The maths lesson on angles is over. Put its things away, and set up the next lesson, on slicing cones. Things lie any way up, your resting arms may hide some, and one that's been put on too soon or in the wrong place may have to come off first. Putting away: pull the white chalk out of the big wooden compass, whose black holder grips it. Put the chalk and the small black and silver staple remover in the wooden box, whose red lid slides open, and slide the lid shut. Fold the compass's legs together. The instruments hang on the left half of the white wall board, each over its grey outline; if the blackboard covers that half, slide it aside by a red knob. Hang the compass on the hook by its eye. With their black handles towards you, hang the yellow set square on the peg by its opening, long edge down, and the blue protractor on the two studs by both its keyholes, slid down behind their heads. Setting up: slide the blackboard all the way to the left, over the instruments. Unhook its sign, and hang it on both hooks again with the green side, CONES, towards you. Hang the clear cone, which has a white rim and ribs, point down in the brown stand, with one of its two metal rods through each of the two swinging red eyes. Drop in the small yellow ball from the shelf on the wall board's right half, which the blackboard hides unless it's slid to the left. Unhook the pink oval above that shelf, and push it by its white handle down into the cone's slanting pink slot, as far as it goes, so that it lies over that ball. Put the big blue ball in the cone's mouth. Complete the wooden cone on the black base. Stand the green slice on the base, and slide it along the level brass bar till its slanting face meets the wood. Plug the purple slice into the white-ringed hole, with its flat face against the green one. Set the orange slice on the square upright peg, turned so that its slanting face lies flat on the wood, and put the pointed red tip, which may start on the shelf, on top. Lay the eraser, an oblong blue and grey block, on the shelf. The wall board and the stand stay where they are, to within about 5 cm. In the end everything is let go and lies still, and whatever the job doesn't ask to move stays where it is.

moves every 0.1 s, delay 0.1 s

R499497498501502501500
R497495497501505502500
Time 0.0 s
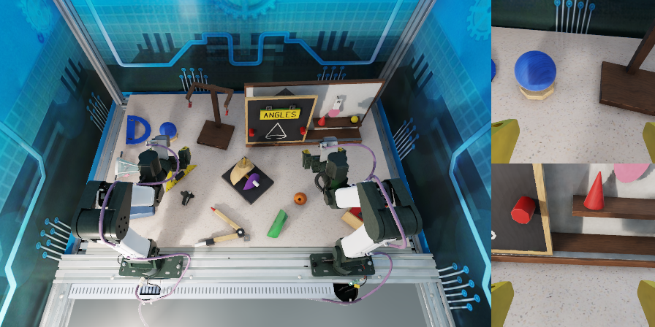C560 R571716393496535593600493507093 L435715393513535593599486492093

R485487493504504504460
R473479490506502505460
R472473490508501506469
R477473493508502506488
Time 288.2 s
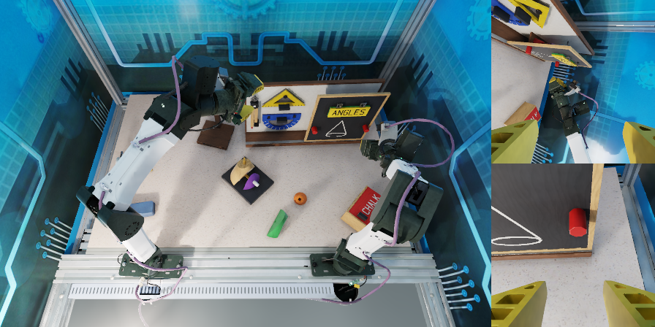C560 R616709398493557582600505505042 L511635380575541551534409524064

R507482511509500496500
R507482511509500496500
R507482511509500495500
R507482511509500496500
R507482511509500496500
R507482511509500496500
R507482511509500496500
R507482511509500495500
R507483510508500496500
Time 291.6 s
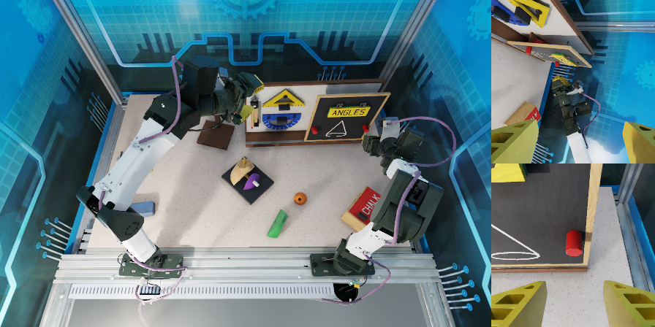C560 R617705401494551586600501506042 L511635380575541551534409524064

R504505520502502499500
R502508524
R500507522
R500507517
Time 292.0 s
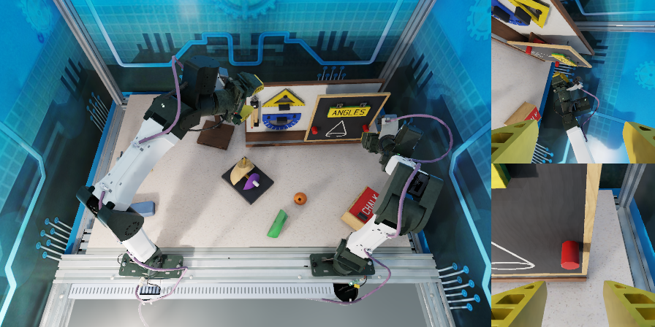C560 R617707405494549587600502506042 L511635380575541551534409524064

R502505515501502498500
R503505515501502498500
R502505512500502498500
R501504510500502498500
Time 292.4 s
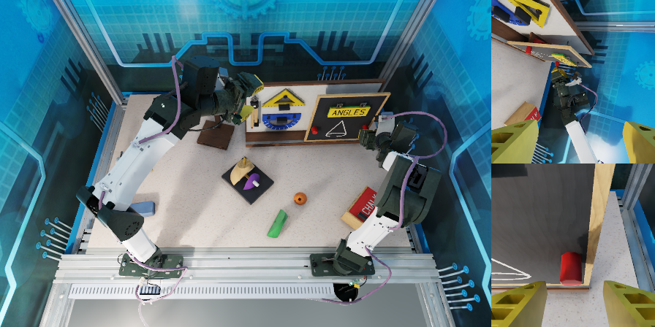C560 R617710410493549587600502507042 L511635380575541551534409524064

R501504509500502498500
R502504509500503498500
R502506508499503498500
R501506508499502498500
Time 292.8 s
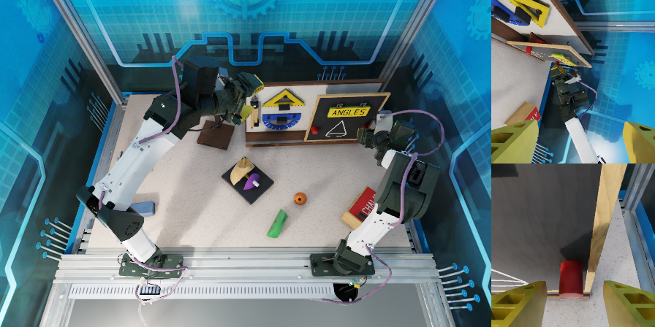C560 R616711413493549587600502507042 L511635380575541551534409524064

R501504506
R502502504
R502501502500502498500
R502501502
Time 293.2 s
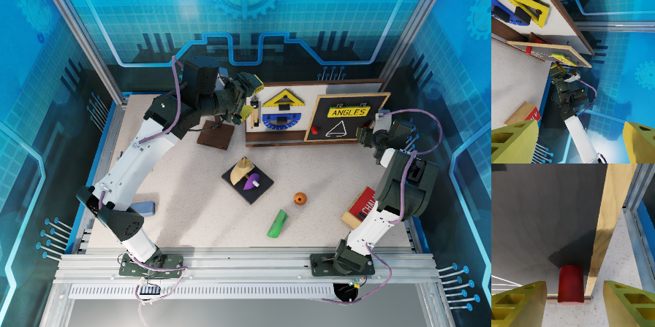C560 R616712415493549587600502507042 L511635380575541551534409524064

R501502502
R501502501
R501503501499502499500
R501503501
R501503501
R501503501
R501503501
R501502501
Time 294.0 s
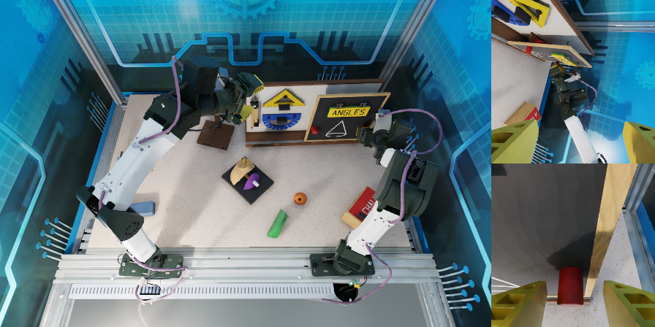C560 R616712415493549587600502507042 L511635380575541551534409524064

hold
hold
R501500500500501499495
R501500500500501499495
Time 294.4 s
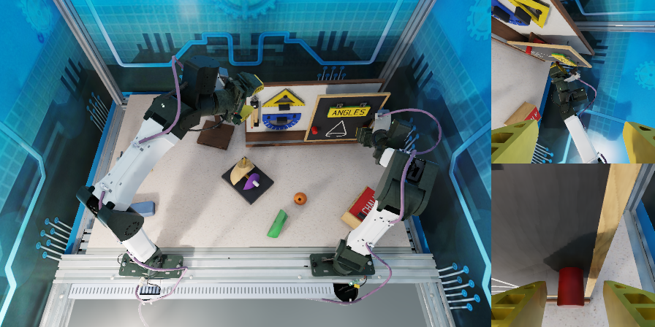C560 R616713415494549587600501506042 L511635380575541551534409524064

R500500500500501499491
R500500500500500500491
R500500500500500500491
R500500500500500500491
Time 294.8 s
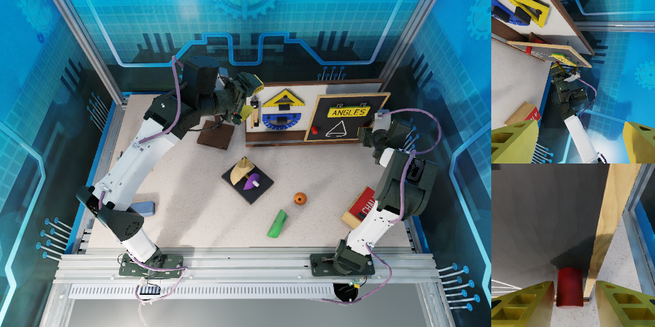C560 R616713415495550587600500506029 L511635380575541551534409524064

R500500500500500500491
R500500500500500500491
R502500499500501500491
R503500499500501500492
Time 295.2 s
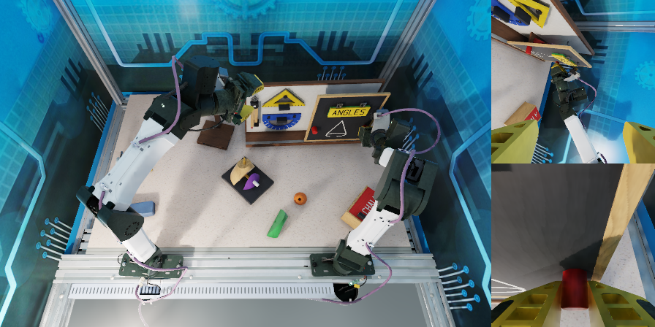C560 R615713415494550587600501507018 L511635380575541551534409524064

R503500499500501500495
R503500499500501500495
R503500499500501500506
R503500499
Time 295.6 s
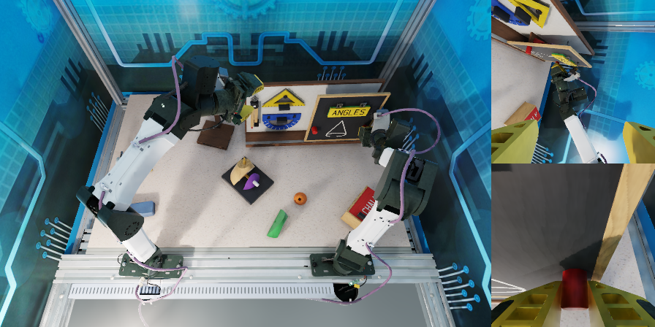C560 R615713415494550587600501507018 L511635380575541551534409524064

R503500499
R503500499
R503500499
R503500499
R503500499
R503500499
R499497497501503500500
R495495495501505499500
R480496495501505500500
R466498496501505500500
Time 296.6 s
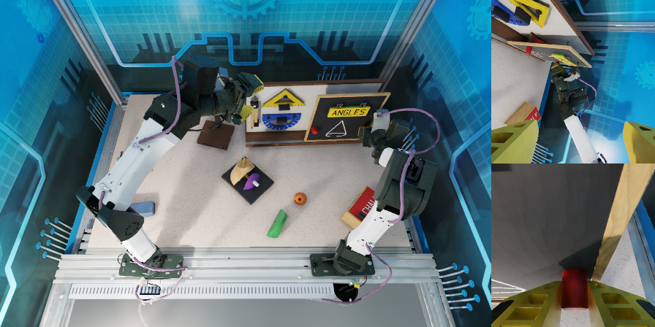C560 R615713415495550587600500506018 L511635380575541551534409524064

R468498496501505500500
R466498496501505500500
R465499497501505500500
R468499497501505500500
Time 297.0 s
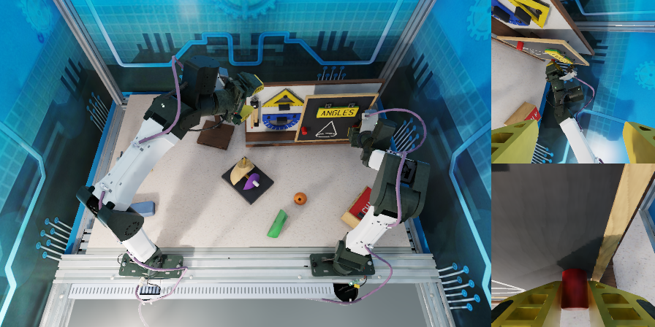C560 R604713415495550587600500505018 L511635380575541551534409524064

R464500497500505500500
R463500498501505500500
R466500498501505500500
R464500498501504500500
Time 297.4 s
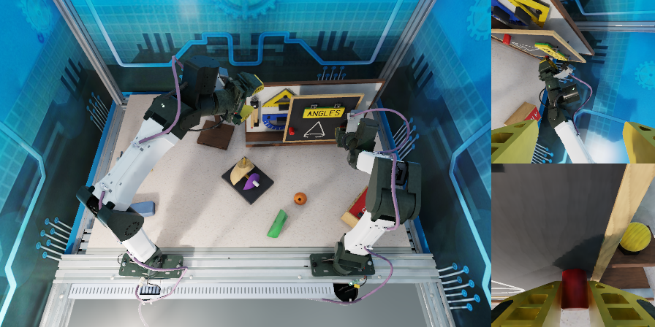C560 R592713414496551586600500505018 L511635380575541551534409524064

R463500498502504500500
R467501498502504500500
R466501498502504500500
R465501498502503500500
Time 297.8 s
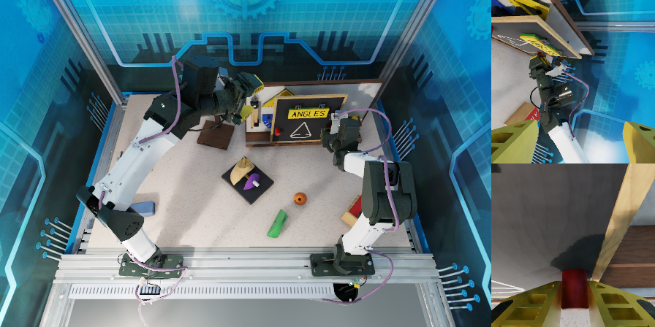C560 R579713413496552586600500505018 L511635380575541551534409524064

R468501498502503500500
R466501498502502500500
R468502498501501500500
R474502498
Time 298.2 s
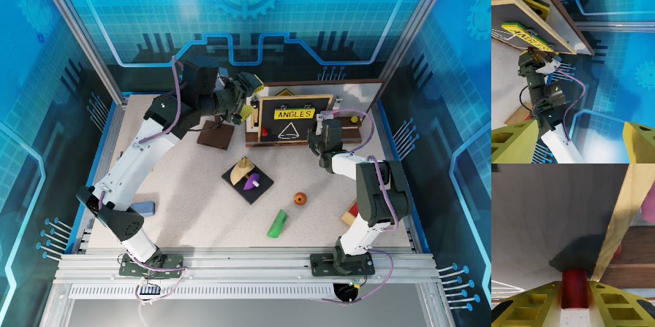C560 R567713412496551586600499505018 L511635380575541551534409524064

R478502499
R481502499
R487501499
R488501499
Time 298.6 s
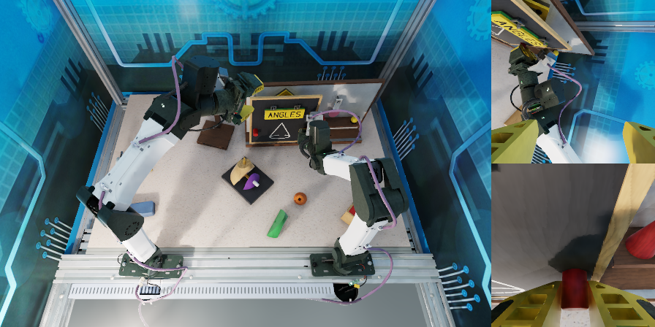C560 R559713412496550586600499505018 L511635380575541551534409524064

R489501500500501500500
R491501500
R491501500
R491501500
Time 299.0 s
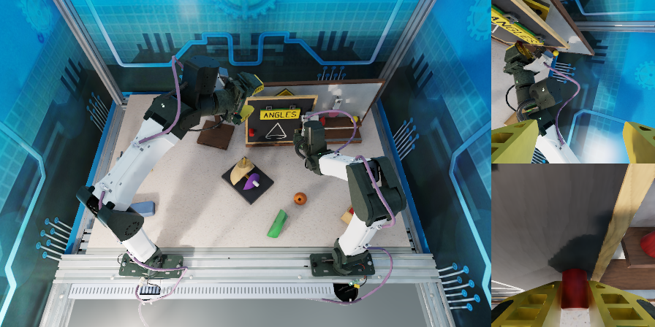C560 R556713412496550587600499505018 L511635380575541551534409524064

R489501500
R487501500500499501500
R484501500
R482500500500497501500
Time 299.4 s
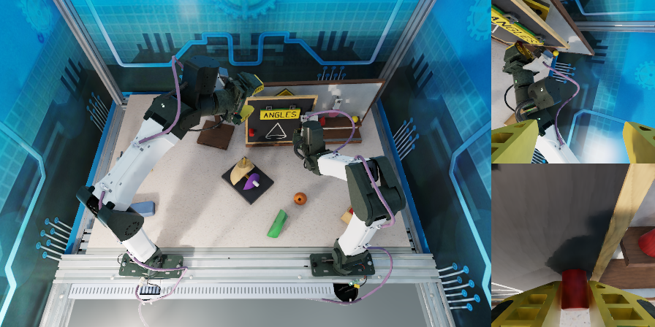C560 R556713412499550587600498503019 L511635380575541551534409524064

R482500500500497502500
R483500500500496502500
R483500500500496502500
R483500500499496502500
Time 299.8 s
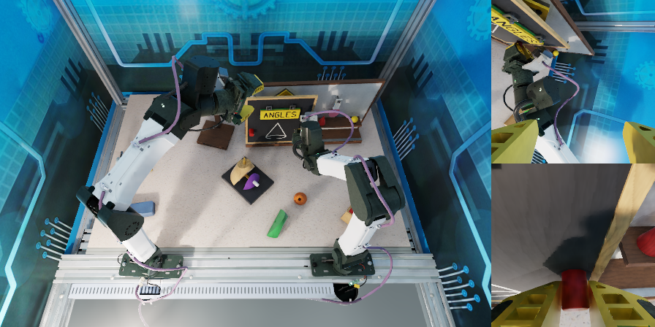C560 R556713412501549587600497501019 L511635380575541551534409524064

R483500500499496502500
R483500500500496503500
R483500500500495503500
R483500500500495503500
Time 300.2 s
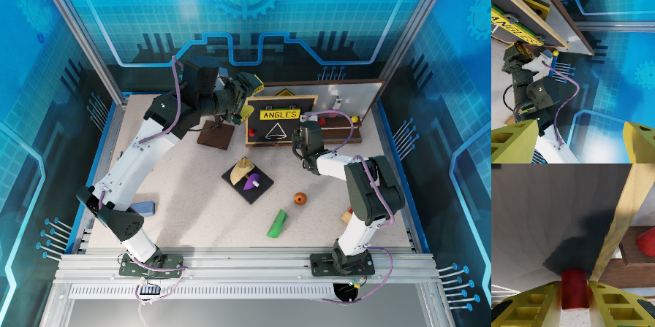C560 R556713412501549587600496501019 L511635380575541551534409524064

R482500500500495503528
R481500500500494503528
R491499497499495502516
R506498494
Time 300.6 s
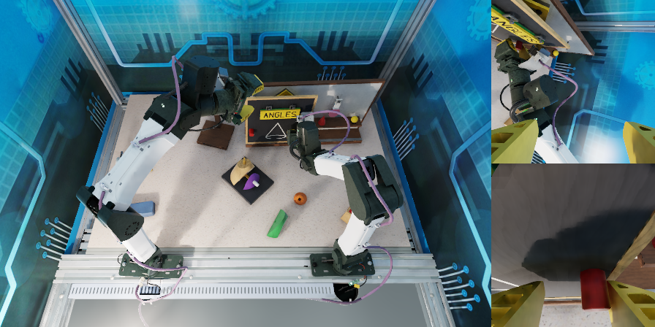C560 R552713412498550587600497503046 L511635380575541551534409524064

R509497489499498501500
R509496482498498501500
R509492472
R509488465
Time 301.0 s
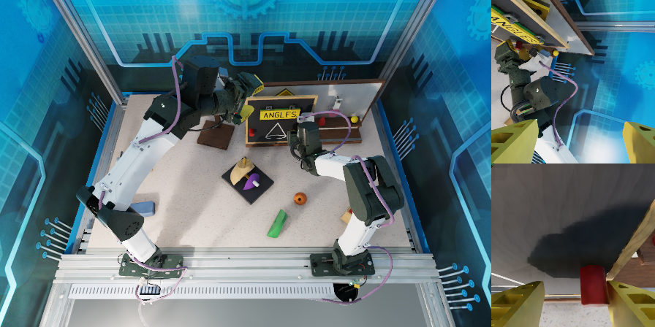C560 R553713410497550587600498504046 L511635380575541551534409524064

R506483464499500503500
R503481466500500505500
R497483476502501511529
R494486484504502516529
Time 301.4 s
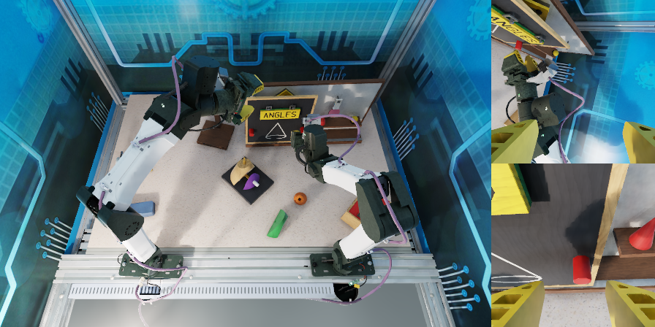C560 R554705404496546589600501504046 L511635380575541551534409524064

R492492489503504522515
R490492490505505528500
R487488489507506533500
R486485488508507536500
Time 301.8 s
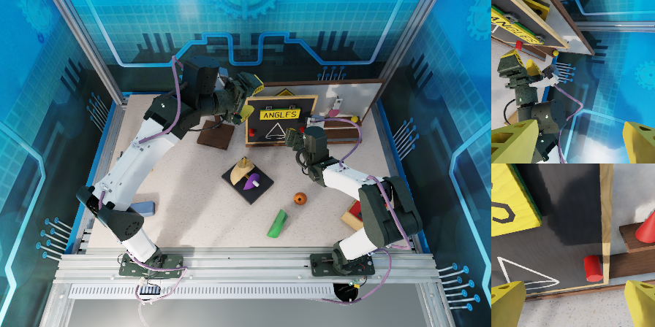C560 R552702402493541591598522498075 L511635380575541551534409524064

R485482487509507538500
R486479487510508539500
R488477486511508540500
R491476486511510540500
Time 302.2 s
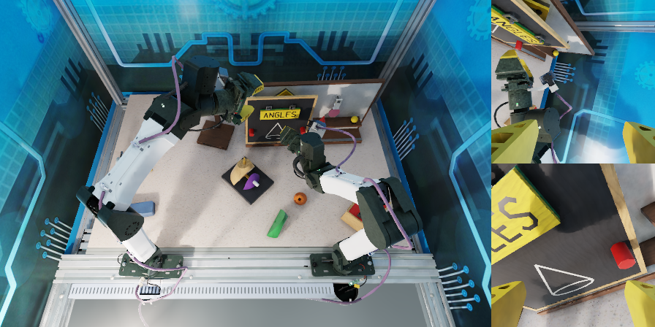C560 R545700400486533593584554493075 L511635380575541551534409524064

R495475485511511540500
R498474485512512540500
R500475483512513540500
R502476482512513540500
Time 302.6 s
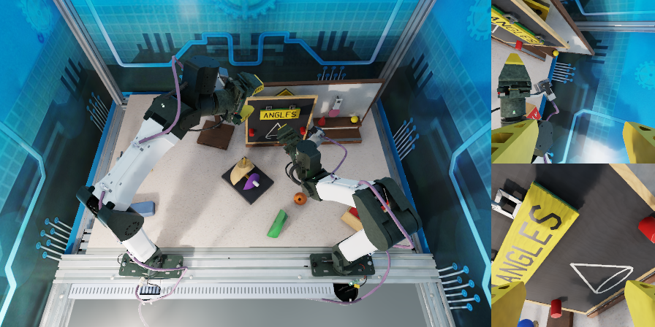C560 R540695397484520597557582492075 L511635380575541551534409524064

R502479481510512538500
R503483481509511536500
R503489482507510531500
R504494483505508526500
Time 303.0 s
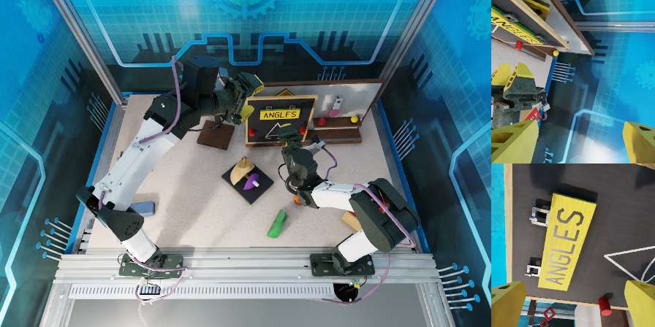C560 R537689392488506599523597497075 L511635380575541551534409524064

R504500487503506519500
R504505490501504513500
R505508502500503507500
R507509512499503503500
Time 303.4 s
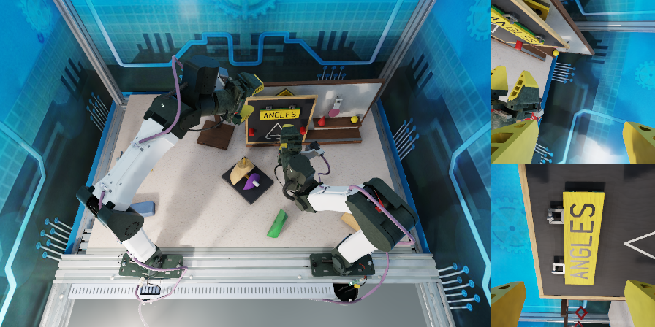C560 R535685390491499600502600501075 L511635380575541551534409524064

R508508516498504501500
R508501517500503501500
R507496511
R506499505
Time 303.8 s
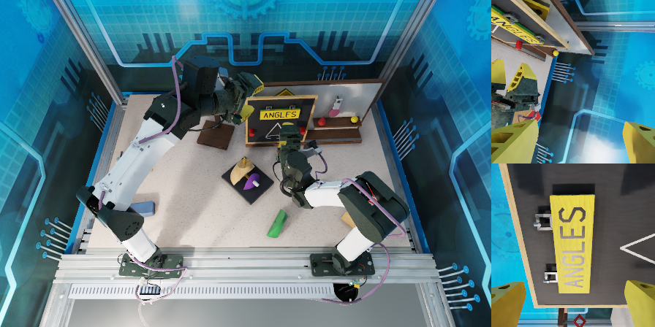C560 R535688394494500600500600500075 L511635380575541551534409524064

R505501502
R504500501
R504500501
R504500501
R504500501
R504501501
R504500501
R503500501
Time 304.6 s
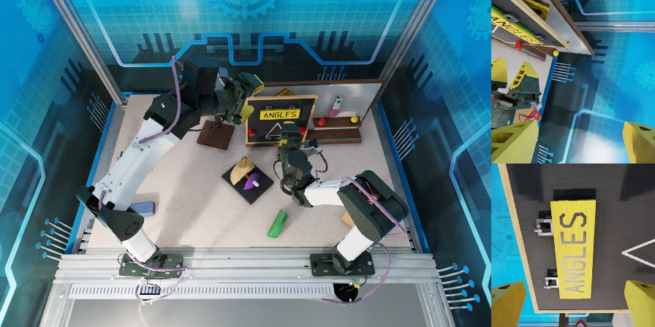C560 R536688395495500600500600500075 L511635380575541551534409524064

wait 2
R500500505
R498499510500498499500
R497499520
R496499526500498499500
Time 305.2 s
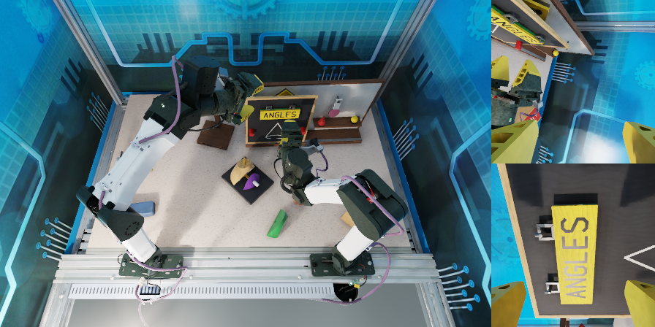C560 R537687397495500600499600500075 L511635380575541551534409524064

R496501522
R496502518500498498500
R496504515
R497504515
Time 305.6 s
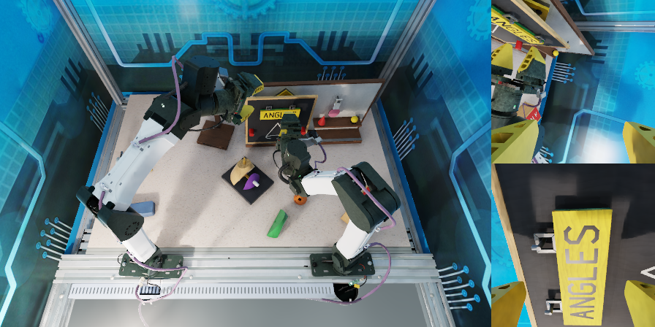C560 R536686404496498600498600502075 L511635380575541551534409524064

R497502512500499498500
R498501510
R497502509
R498502510
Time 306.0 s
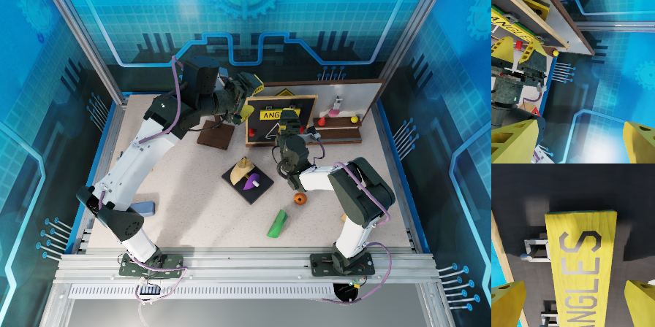C560 R535686408496498600498600502075 L511635380575541551534409524064

R499503510
R499503510
R499504507
R498505504
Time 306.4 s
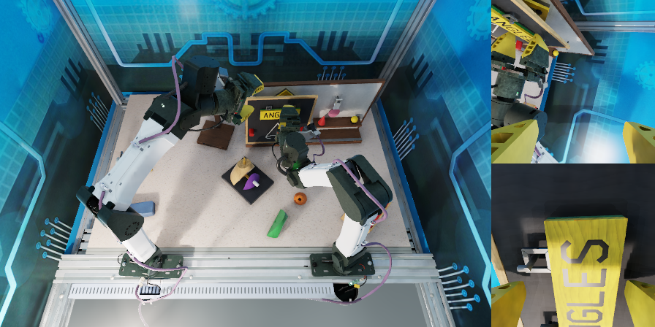C560 R536685411496497600498600503075 L511635380575541551534409524064

R498506502498499498500
R498506501498499498500
R498506501498499498500
R498505501
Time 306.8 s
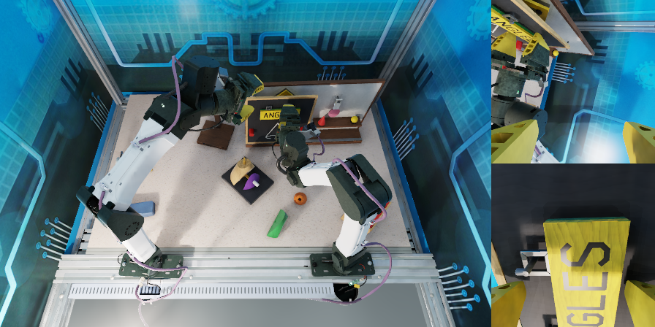C560 R536686411496497600498600503075 L511635380575541551534409524064

R498505501
R498505501
R498505501
R498505501
R498505501
R498505501
R499504500
R499503500
R500503500
R500502500
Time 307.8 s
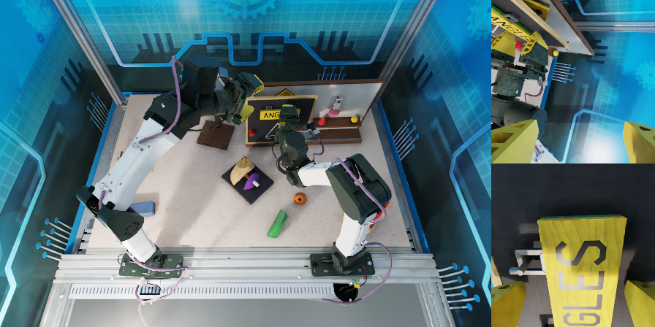C560 R535686411495498600498600502075 L511635380575541551534409524064

R500502500
R500502500
hold
hold
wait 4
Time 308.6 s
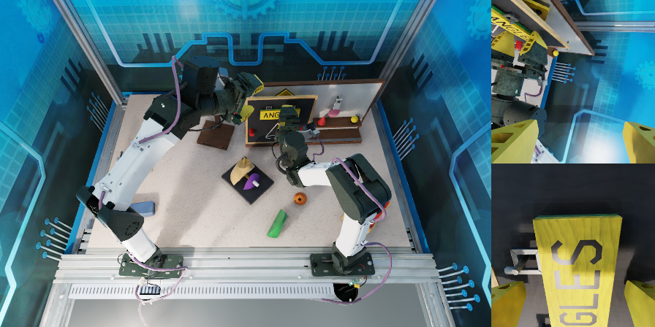C560 R535687411495498600499600502075 L511635380575541551534409524064

hold
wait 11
R500500500501500500493
R500500500501500500493
R500499500501500500486
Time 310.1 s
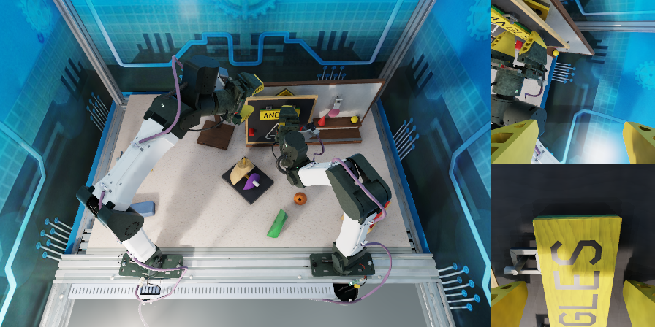C560 R535687411495499600499600501070 L511635380575541551534409524064

R500499500501500500486
R500500500501500500486
R500499500501500500486
R500500500500500500486
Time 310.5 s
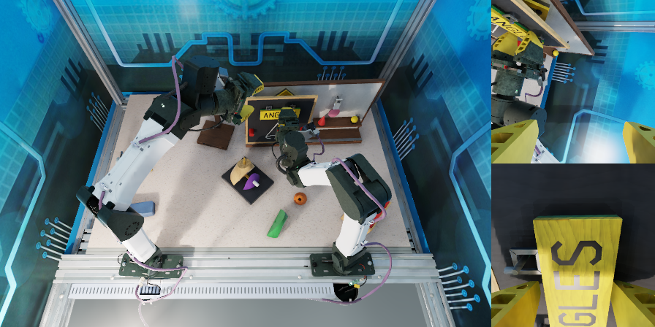C560 R535687411495499600500600501050 L511635380575541551534409524064

R500500500501500500486
R500499500501500500486
R500499500501500501493
R500499500501500501493
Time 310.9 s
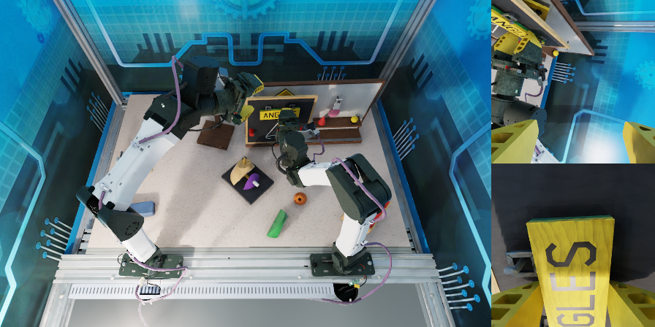C560 R535687411495499600500600501045 L511635380575541551534409524064

R500499500501500501493
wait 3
R500497500
R500493500503500501490
R500490500504500501490
R500487500505500501490
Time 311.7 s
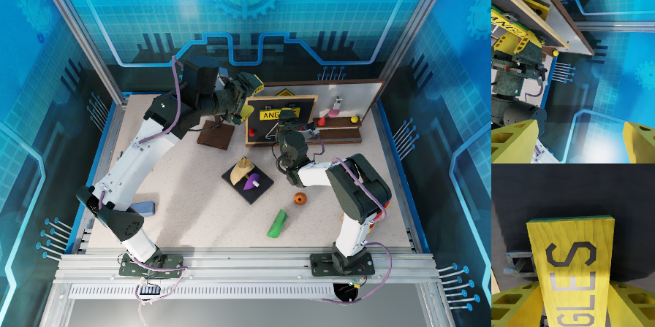C560 R535687411495498600500600502045 L511635380575541551534409524064

R500488500505500501490
R500489500505500501490
R500490500504500501490
R499492500503500501490
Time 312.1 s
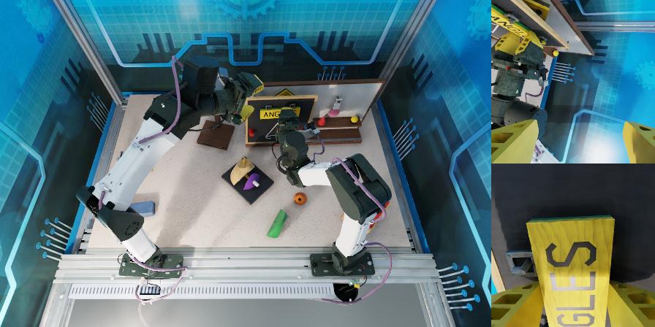C560 R535686411495497600500600503045 L511635380575541551534409524064

R499492500503500501490
R499492500503500501490
R499492500503500501490
R499492500503500501490
R499492500503500501490
R500492500503500501490
R499492500503500501490
R499492500
R499492500
R500493500
R500492500
R499492500
R500492500
R500492500
R499493500
R499493500
R500492500
